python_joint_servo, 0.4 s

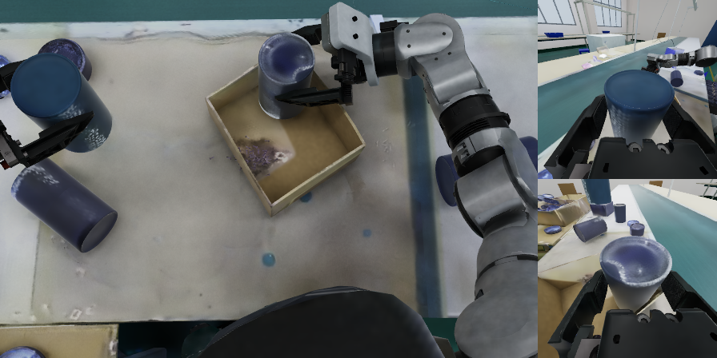R joints -45 -34 15 50 24 -9 73, 351 -105 85, 32 89 -31, 94 -34 -3, 64. L joints -59 59 -41 38 -61 -1 -75, 357 120 206, 26 -95 -18, -96 -26 2, 63. Camera 98 9 717, 21 -8 -97, -35 -94 0
right.servo_j([-0.781, -0.588, 0.254, 0.878, 0.418, -0.157, 1.271])
right.gripper.move(0.064)
left.servo_j([-1.038, 1.034, -0.713, 0.665, -1.062, -0.012, -1.314])
left.gripper.move(0.063)

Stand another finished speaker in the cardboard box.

right.servo_j([-0.872, -0.556, 0.256, 1.062, 0.394, -0.240, 1.309])
right.gripper.move(0.048)
left.gripper.move(0.048)
